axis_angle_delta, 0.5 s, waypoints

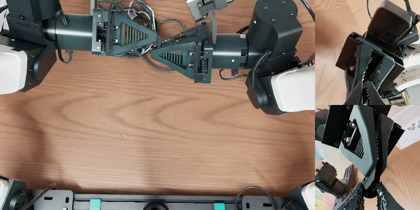R 251 2 185, 3 100 -4, 81 -5 -59, 14. L 268 17 203, 2 -99 -12, -44 -12 89, 6. Camera -8 -9 685, 32 2 -95, 3 -100 -1

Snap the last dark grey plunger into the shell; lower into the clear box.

right position: 0.0 0.0 0.0; gripper: 0.7
left position: -0.3 0.1 0.0; rotation: 0.03 -0.99 -0.11 21.1; gripper: 0.0
